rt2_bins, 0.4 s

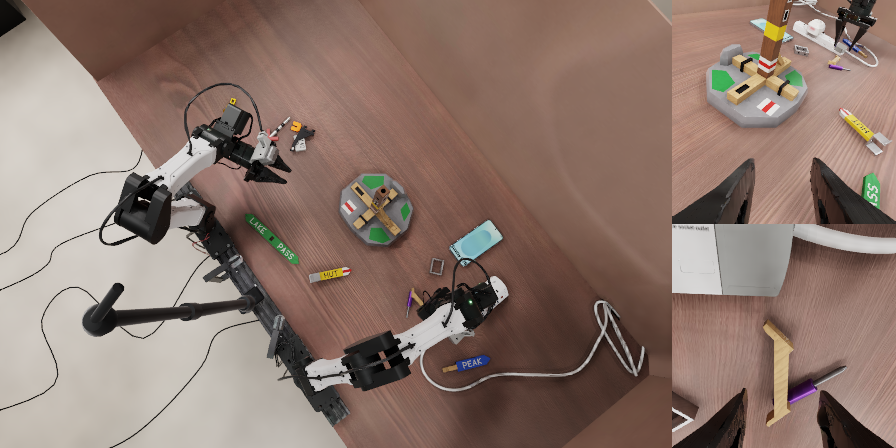R 370 -298 56, -11 10 -99, -99 -11 10, 38. L 255 198 155, 48 -80 -36, -77 -58 25, 33. Camera 181 -132 1406, 8 12 -99, 81 -58 0

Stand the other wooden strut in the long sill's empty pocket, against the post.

0 127 128 118 129 126 127 154 128 128 128 128 128 128 168
